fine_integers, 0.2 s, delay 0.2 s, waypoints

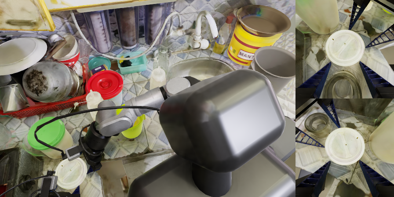R 342 259 19, -3 62 -79, 100 6 0, 87. L 290 347 15, 58 -36 -73, -53 -85 0, 88. Camera 1 148 824, 49 -30 -82, -52 -86 0
34183,25880,1928,-17750,-18894,-6163,8749,29018,34701,1544,26406,-7602,10501,8790

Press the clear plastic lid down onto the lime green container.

33706,26415,2023,-17576,-19064,-6070,8590,29222,33866,1766,26190,-7739,10554,8642
